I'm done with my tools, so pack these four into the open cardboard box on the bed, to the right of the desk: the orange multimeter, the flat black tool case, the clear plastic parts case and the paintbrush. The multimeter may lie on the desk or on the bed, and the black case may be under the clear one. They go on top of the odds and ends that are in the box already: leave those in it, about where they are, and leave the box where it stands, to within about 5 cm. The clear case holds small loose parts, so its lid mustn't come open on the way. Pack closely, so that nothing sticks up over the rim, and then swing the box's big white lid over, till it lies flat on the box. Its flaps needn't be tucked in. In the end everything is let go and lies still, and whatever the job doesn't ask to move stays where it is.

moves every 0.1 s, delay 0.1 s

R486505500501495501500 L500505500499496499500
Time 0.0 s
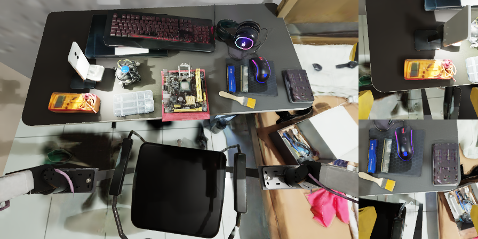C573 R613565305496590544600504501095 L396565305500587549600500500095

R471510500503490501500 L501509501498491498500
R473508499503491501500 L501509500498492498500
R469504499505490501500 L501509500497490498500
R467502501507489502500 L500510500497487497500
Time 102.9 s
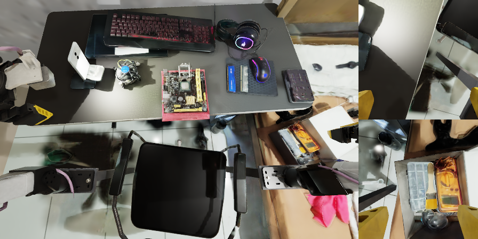C573 R671644279484593533597508524072 L412593290524596511538501407094

R479430521510509497514
R473433526511510496509
R468447529510510496510
R467460529509510497505
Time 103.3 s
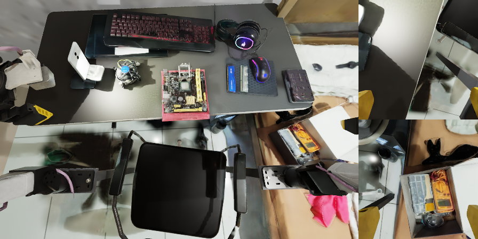C573 R665623285491591541598501519089 L412593290524596511538501407094

R469469529508510497500
R483479521507509498500
R485483522507510496500
R485486525507510493500
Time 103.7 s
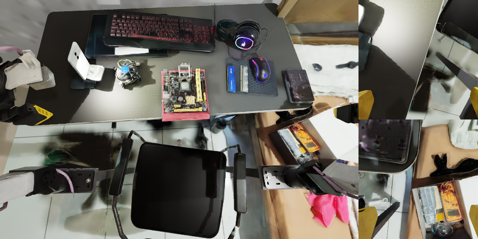C573 R653616292492589545599501515092 L412593290524596511538501407094

R477486531508510492500
R487484526508508492500
R492484527509510491500
R491486529510511491500
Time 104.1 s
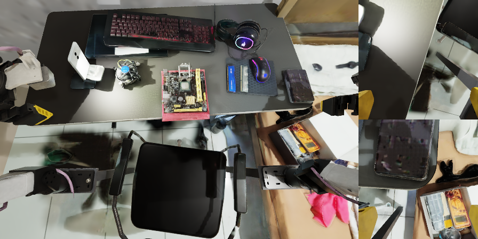C573 R643615298495589546599498513092 L412593290524596511538501407094

R483487533510510490500
R489485529510509491500
R497482527511511491500
R500483525511511492500
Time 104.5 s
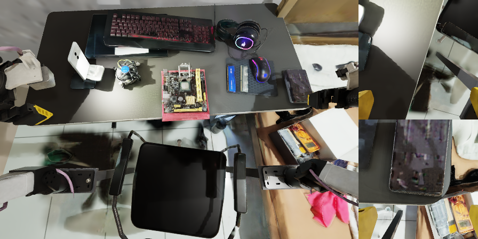C573 R635616305500588547599494511092 L412593290524596511538501407094

R498483523511510493500
R497483523511508493500
R500482521511508494500
R502482519511507494500
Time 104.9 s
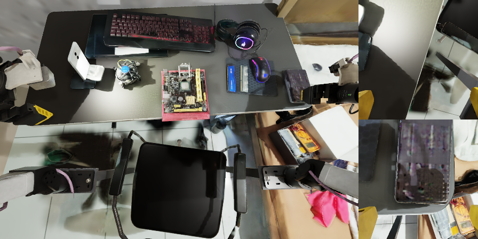C573 R631616308505588547599491507092 L412593290524596511538501407094

R503482518511506494500
R503483518511506495500
R502483518511505495500
R501483518511505495500
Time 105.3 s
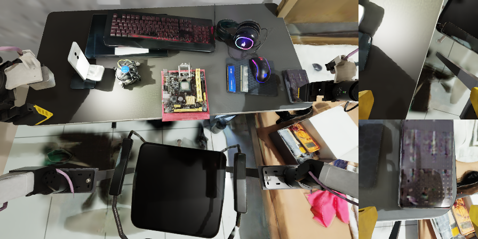C573 R629616310508588548599489504092 L412593290524596511538501407094

R503484516511505495500
R505484515510505496500
R507484513510504496500
R507483513510504496500
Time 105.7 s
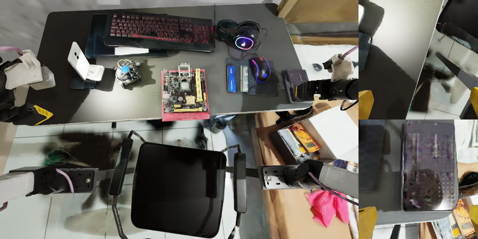C573 R628616311509587548599488503092 L412593290524596511538501407094

R506484514510503496500
R506483514510503496500
R505484512510502497500
R504487510508502498500
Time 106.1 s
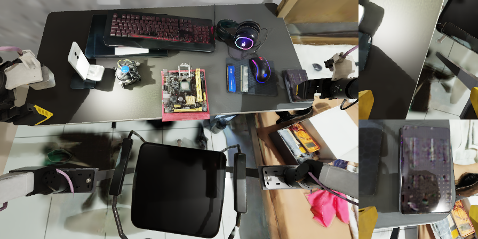C573 R629614312512585551599486501092 L412593290524596511538501407094

R503492507505501499500
R502498504
hold
hold
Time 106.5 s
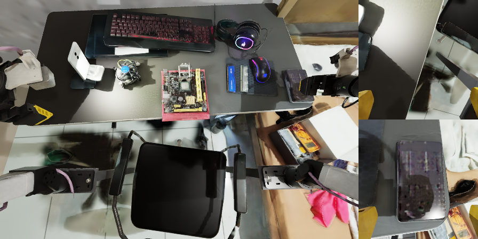C573 R630612315514582556599484499092 L412593290524596511538501407094

R500502499
R500502499
R500502499
R500502499
R500502499
R500502499
R499502499
R499502499
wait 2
R501510507
R502519515
R503527524
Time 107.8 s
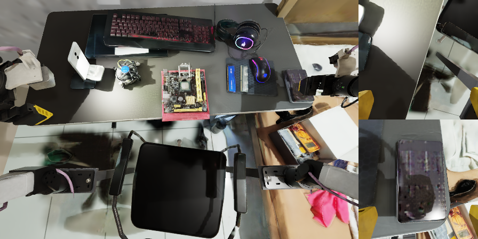C573 R630614315513583554599485499092 L412593290524596511538501407094

R504528529
R504525533504500498500
R505522533506500498500
R505512527506501498500
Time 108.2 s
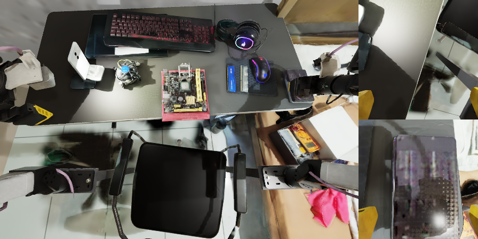C573 R630625321511585551599486501092 L412593290524596511538501407094

R504505520507501498500
R503501514506501498500
R503502510506501498500
R502507506503501499500
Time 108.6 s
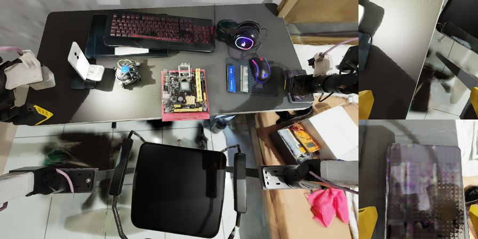C573 R631629326512584554599485500092 L412593290524596511538501407094

R504508503
R507505504
R511502504
R513501503502500501500
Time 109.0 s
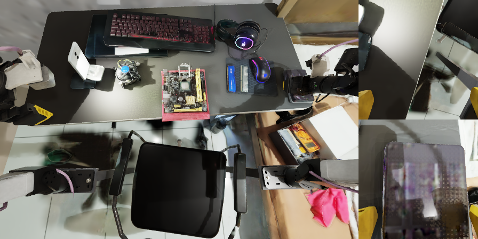C573 R632631327512583554599485500092 L412593290524596511538501407094

R510500503
R506500504502499503500
R506500505502499503500
R506501506502499504500
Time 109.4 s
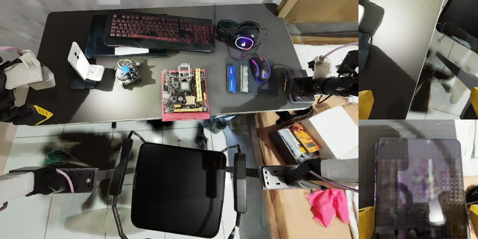C573 R634633326511584554599488499092 L412593290524596511538501407094

R507501506503499504500
R506500507503499505500
R506499508503500506500
R505499508503500506500
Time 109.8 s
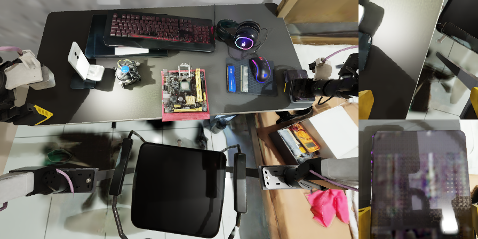C573 R634635325504584554600495499092 L412593290524596511538501407094

R505500507502500506500
R504499506502500504500
R504499506
R503498505
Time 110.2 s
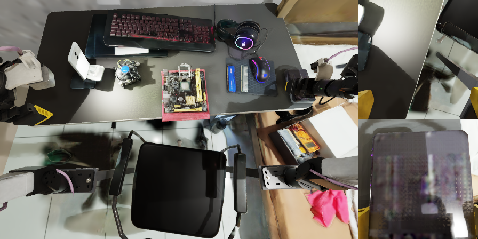C573 R635636326499584555600501500092 L412593290524596511538501407094

R503498505
R503498505
R503498505
R503498504
R502498503
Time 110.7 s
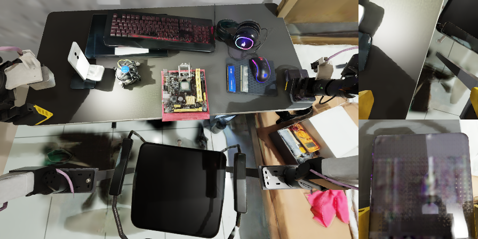C573 R635636327499584555600502500092 L412593290524596511538501407094

R502499502
R501499501
R501499501
hold
R501499501
R501499501
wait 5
R501499501500500500460
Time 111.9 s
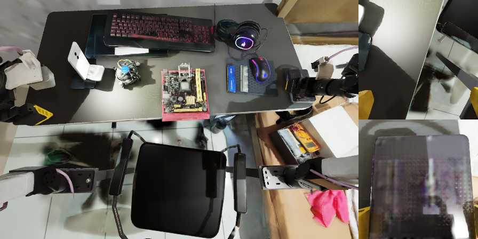C573 R635636327499583555600502500092 L412593290524596511538501407094

R501499501500500500460
R501499500500500500460
R500499500500500500460
R500499500500500500460
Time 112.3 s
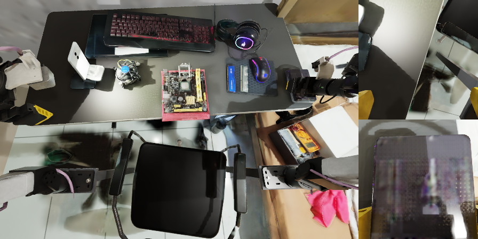C573 R636636327499583555600502499089 L412593290524596511538501407094

R499484497
R498469494
R495448487
R493429483
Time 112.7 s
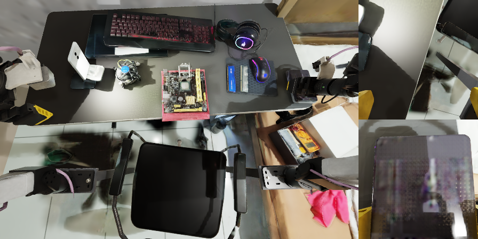C573 R635634325498585553600503498089 L412593290524596511538501407094

R501423475504498498490
R510429466504496498490
R518456459501494499490
R518478458499491500490
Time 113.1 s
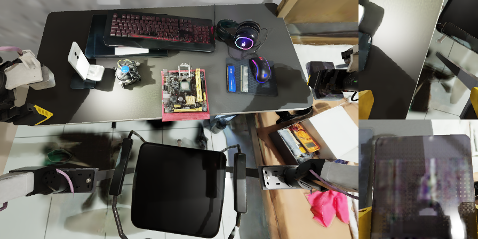C573 R639613318502583556600500495089 L412593290524596511538501407094

R515489462499488501490
R505490476501488501490
R507486481504487499490
R511484483505487498490
